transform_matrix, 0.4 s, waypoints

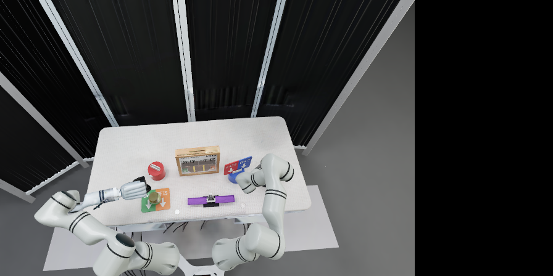R 420 -384 76, 9 12 -99, 81 -59 0, 23, tips -16 97 108, -32 118 133, -29 87 77, -41 86 60, -60 81 54. L 344 249 163, 51 -11 -85, -19 -98 1, 0, tips 12 98 100, 39 103 132, 36 84 80, 49 85 63, 64 81 53. Camera -121 -46 1233, 55 -2 -83, -6 -100 -1
right matrix: 0.581 0.809 0.089 0.420 0.799 -0.588 0.125 -0.384 0.154 -0.001 -0.988 0.076; gripper: 0.023; thumb: -0.016 0.097 0.108; index: -0.032 0.118 0.133; middle: -0.029 0.087 0.077; ring: -0.041 0.086 0.060; little: -0.060 0.081 0.054
left matrix: 0.838 -0.195 0.510 0.344 -0.163 -0.981 -0.106 0.249 0.521 0.005 -0.854 0.163; gripper: 0.000; thumb: 0.012 0.098 0.100; index: 0.039 0.103 0.132; middle: 0.036 0.084 0.080; ring: 0.049 0.085 0.063; little: 0.064 0.081 0.053

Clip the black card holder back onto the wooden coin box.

right matrix: 0.580 0.810 0.090 0.414 0.800 -0.587 0.126 -0.393 0.155 -0.001 -0.988 0.044; gripper: 0.028; little: -0.060 0.081 0.055
left matrix: 0.837 -0.195 0.511 0.344 -0.163 -0.981 -0.106 0.249 0.522 0.005 -0.853 0.163; thumb: 0.013 0.098 0.101; index: 0.039 0.102 0.131
